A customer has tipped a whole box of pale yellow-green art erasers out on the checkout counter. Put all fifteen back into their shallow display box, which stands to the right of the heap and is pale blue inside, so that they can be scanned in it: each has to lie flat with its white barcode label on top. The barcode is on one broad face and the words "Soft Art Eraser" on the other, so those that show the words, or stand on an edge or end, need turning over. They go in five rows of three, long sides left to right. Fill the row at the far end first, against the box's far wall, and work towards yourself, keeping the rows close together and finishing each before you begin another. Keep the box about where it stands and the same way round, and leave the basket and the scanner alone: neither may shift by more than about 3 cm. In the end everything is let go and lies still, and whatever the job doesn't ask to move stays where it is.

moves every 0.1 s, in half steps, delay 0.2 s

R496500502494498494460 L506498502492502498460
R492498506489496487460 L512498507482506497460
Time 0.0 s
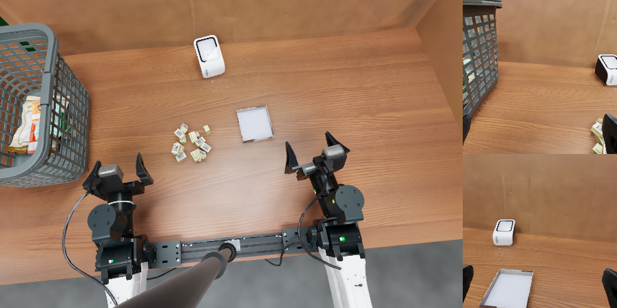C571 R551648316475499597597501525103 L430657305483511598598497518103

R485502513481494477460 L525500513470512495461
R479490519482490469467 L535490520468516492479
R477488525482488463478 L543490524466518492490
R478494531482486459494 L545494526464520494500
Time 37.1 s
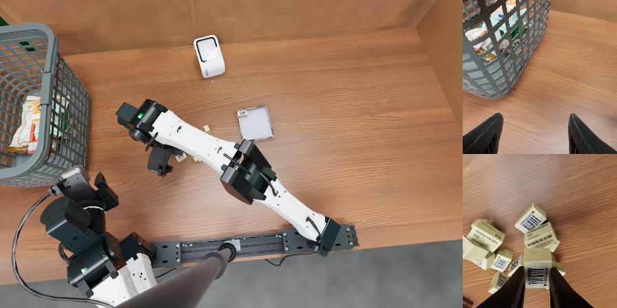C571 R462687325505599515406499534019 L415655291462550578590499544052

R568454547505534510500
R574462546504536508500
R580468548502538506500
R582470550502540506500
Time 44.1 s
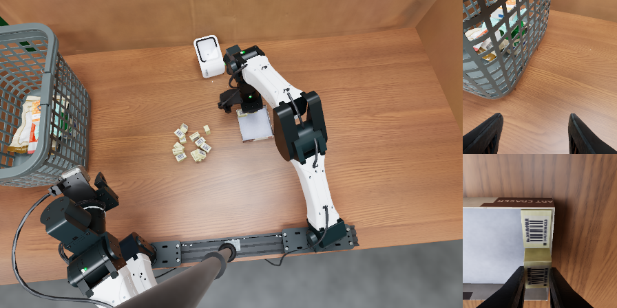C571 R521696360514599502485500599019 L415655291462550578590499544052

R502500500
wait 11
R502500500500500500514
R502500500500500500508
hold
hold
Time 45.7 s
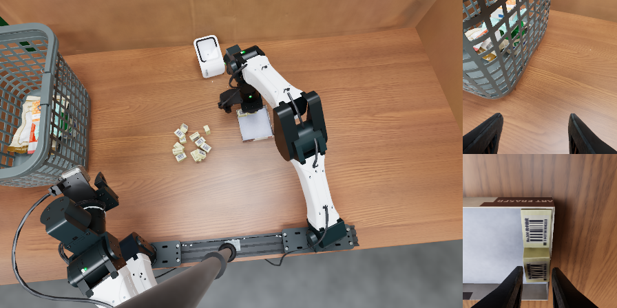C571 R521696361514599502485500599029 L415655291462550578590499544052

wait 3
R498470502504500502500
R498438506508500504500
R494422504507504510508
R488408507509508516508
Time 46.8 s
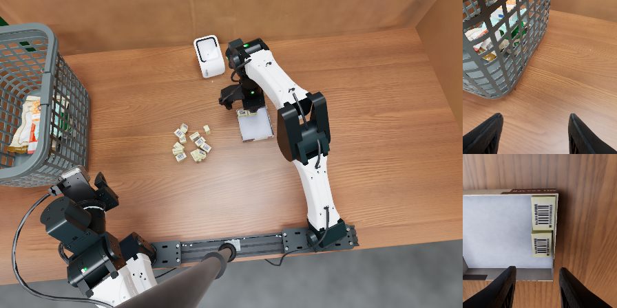C571 R521688358508600501489500599034 L415655291462550578590499544052

R408476427492502534500
R403472429492502534500
R408466427492502534500
R407464429492500536500
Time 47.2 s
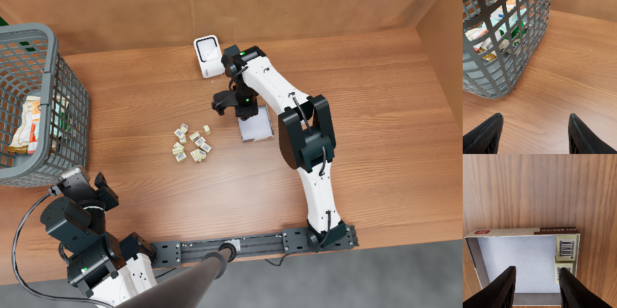C571 R510689349496600496490504599034 L415655291462550578590499544052

R410466427490500534500
R410472425486500533500
R412476424482500531500
R414480424481498529500
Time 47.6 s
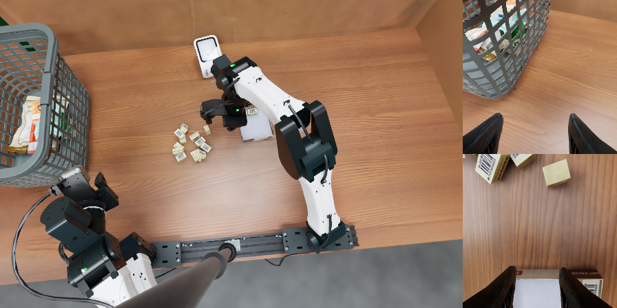C571 R499688339483598491489507599034 L415655291462550578590499544052

R414476426482498531500
R415474430485498529500
R425470434485500527500
R435468443487500525500
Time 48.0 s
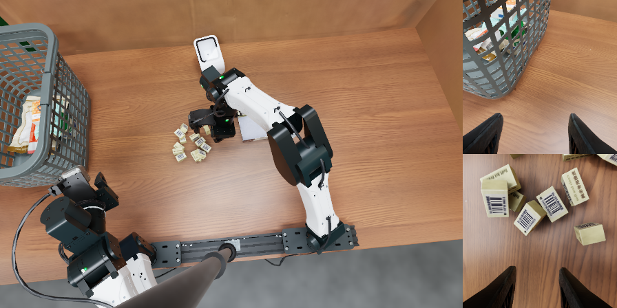C571 R488690330472594482486515598034 L415655291462550578590499544052

R454466458491500520500
R460466464489502521500
R459466470491502524500
R457468470489504523500
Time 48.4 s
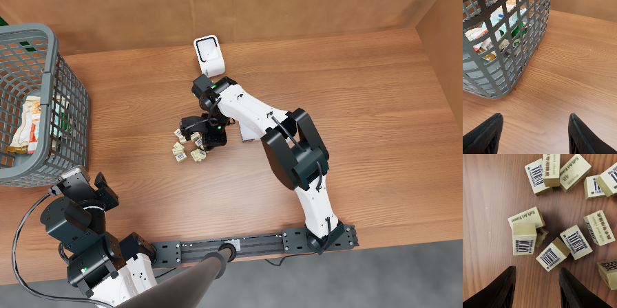C571 R482689325466591477486519597034 L415655291462550578590499544052

R462468468489502521500
R462468468491502522500
R467468472493500518500
R477468479493502516500
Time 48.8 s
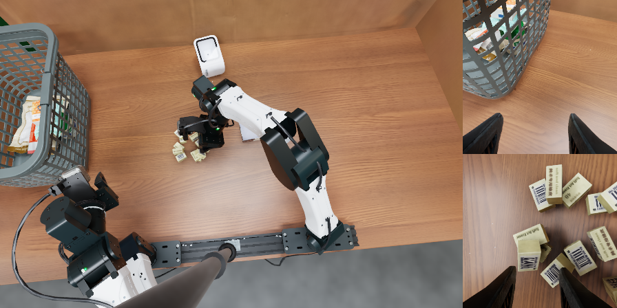C571 R478689323458587474487523597034 L415655291462550578590499544052

R485466489495504514500
R488468495495506514500
R488468493497504512500
R490468494499502512500
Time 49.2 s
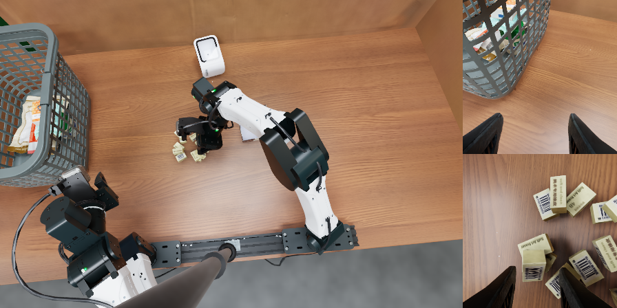C571 R477689322456585472488525596035 L415655291462550578590499544052

R492470494500502510500
R490468494500502510500
R490468496501502510500
R492468496501502510500
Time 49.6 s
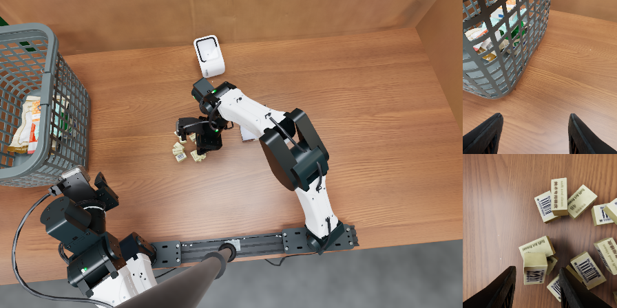C571 R476689322455585472488526596035 L415655291462550578590499544052

R492472496502500508500
R494484496
R498496498
hold
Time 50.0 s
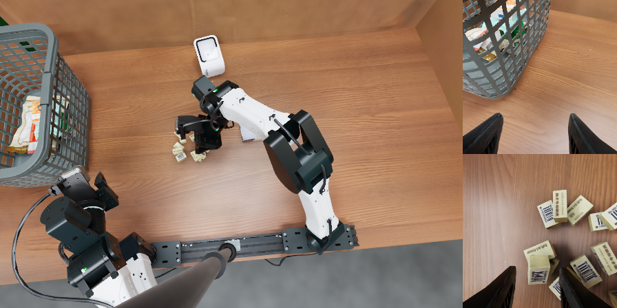C571 R475685321451583473488524596035 L415655291462550578590499544052

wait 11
R502514498496500498500
R504522498494500496500
R506528498494502496500
R506534498492502494500
R506534498492502494500
R506536500492500494500
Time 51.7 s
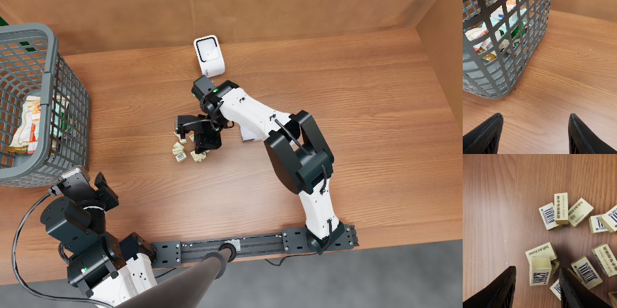C571 R475685321451583472488525596035 L415655291462550578590499544052

R506540498492500494500
R506540498492500494500
R506538498492502494500
R506534500492502494500
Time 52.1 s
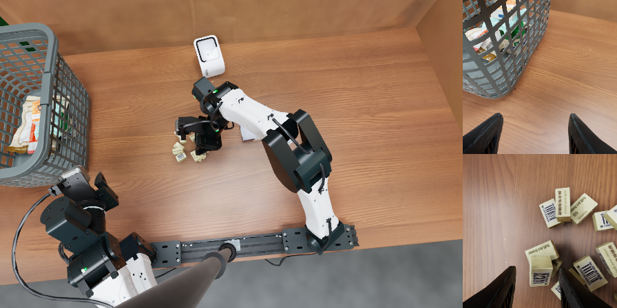C571 R476688321452583471488527596035 L415655291462550578590499544052

R506530500494502496500
R506528500494500496500
R506526500494500496500
R504526500494500496500
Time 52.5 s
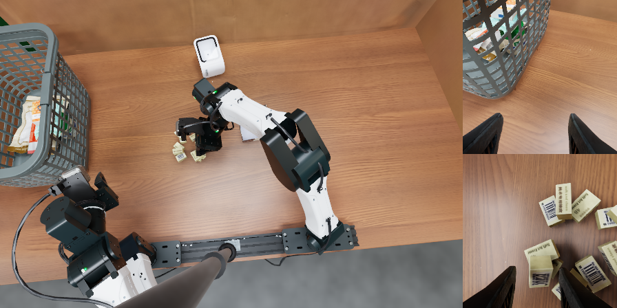C571 R476689320453583470488527595035 L415655291462550578590499544052

R504526500494500496500
R502518500
R500506502
R498498504
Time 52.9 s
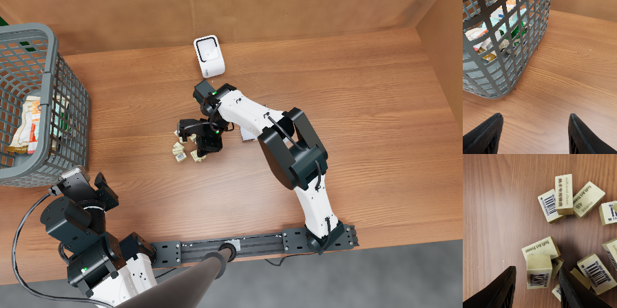C571 R477692320454583468489530595035 L415655291462550578590499544052

R498496504
R496496504
R496496504
R498498504
R498498500
hold
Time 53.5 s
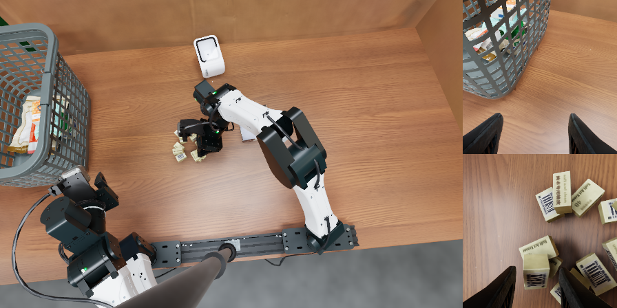C571 R476692321454583469489530595035 L415655291462550578590499544052

hold
R500500500500500500478
R500500500500500500478
R500500500500500500488
R500500500500500500493
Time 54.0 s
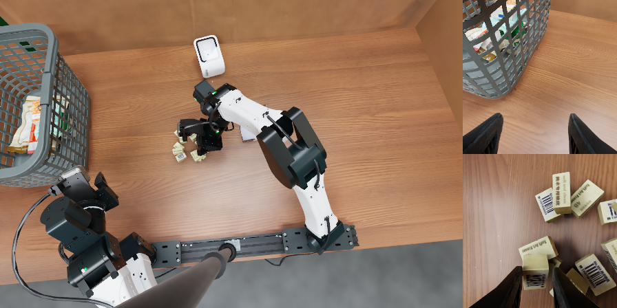C571 R476692321454583468489530595020 L415655291462550578590499544052

R500500500500500500493
R500500500500500500493
R498470508506502504490 L510500504494506500500
R495442514510502506490 L518502509490514500500
R495442514510502506490 L516500509490512500500
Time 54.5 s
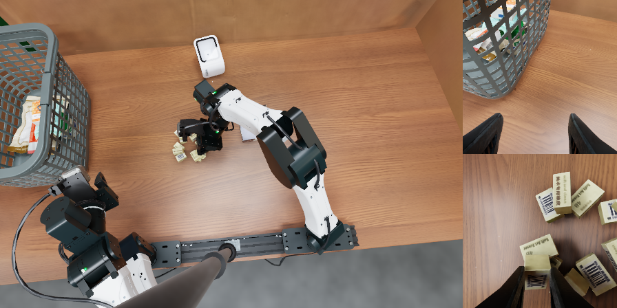C571 R476692321454583468489530595020 L415655291463551578590499544052

R497432512516498503490 L529500515486524503495
R502426504520492495490 L545506522482536505495
R525434525527494487490 L549508528484540507500
R544450550533496484490 L543506528486538509500
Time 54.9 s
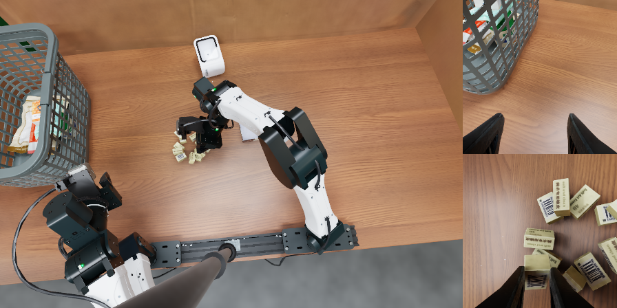C571 R477687321456584468489531595020 L419659293472558577594500534048

R559468563535498480490 L541500528490536509500
R573486570531500476490 L539498528492536510500
R579498570529500473490 L539496528494534510500
R579508566525500471490 L541498528494536510500
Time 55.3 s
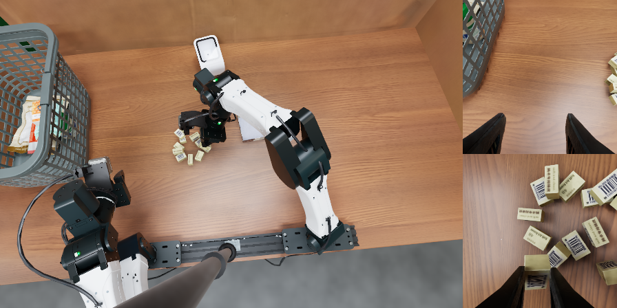C571 R484684327465590476490522597020 L426663296485565574599504516048

R564510549519500475490 L533494524496528508500
R564514549517498473490 L533494526496528508500
R570522552515498471490 L537494528496530508500
R581526558516498467490 L541498530494534508500
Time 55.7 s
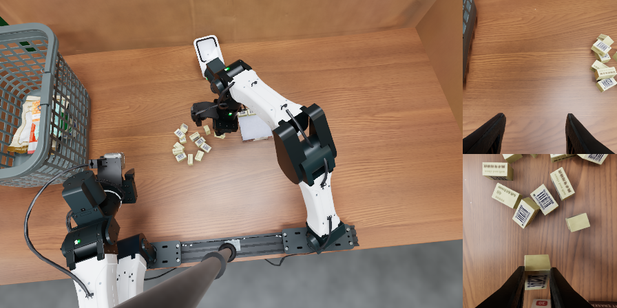C571 R494685336474595485493514599020 L432665298495569572600506501048

R568520547513498473490 L531496524498526508500
R568514549513498471490 L533496524498528508500
R569508554515496471490 L539496526496532508500
R579508562516496467490 L545502528494536508500
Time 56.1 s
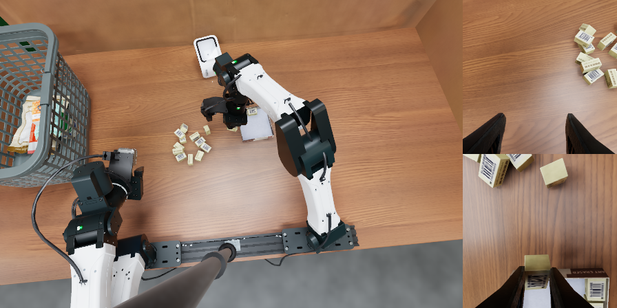C571 R504688343486598489495511599020 L437668301503573568599508487048

R566508547513498473490 L535496524498528506500
R568510547513496471490 L537496526498528506500
R572508550512494469490 L543496530498532508500
R581510560512494465490 L550502533494536508500
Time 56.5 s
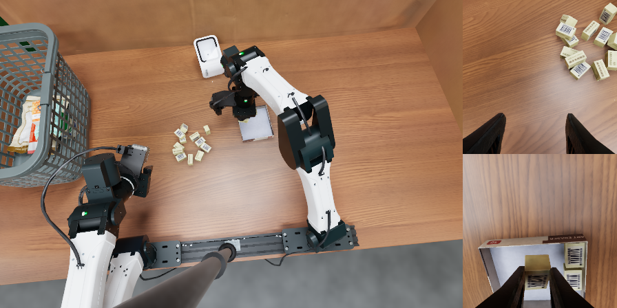C571 R513689350497600494495506600020 L442671303510578562596509473048

R566508545511496471490 L537498524498526506500
R558502541514488467490 L545502530496532508500
R550492541518480461490 L558510537494540510500
R540498532516480463490 L574512546491548512500
